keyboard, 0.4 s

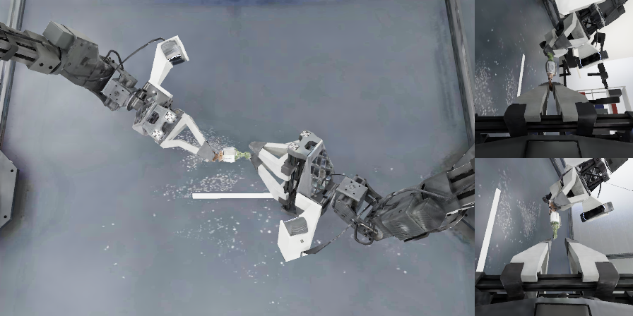R 33 690 219, -80 25 54, -1 -91 42, 22. L -61 693 221, 80 22 -55, 2 -94 -34, 4. Camera 788, -1 96 29, 100 1 0

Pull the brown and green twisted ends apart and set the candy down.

R> d16 f1 k2 L> f3 w2 i1 x4
